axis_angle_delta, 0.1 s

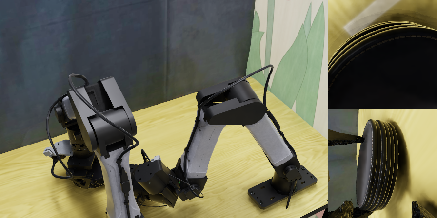R 228 177 39, 82 47 -34, -29 -18 -94, 50. L 294 225 40, 2 -5 -100, 81 -58 4, 91. Camera -488 415 905, 68 -37 -63, -48 -88 0

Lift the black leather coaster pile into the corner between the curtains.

right position: 0.0 0.0 0.0; gripper: 5.0
left position: -1.2 -0.3 -2.0; rotation: 0.14 0.99 0.00 3.6; gripper: 8.6
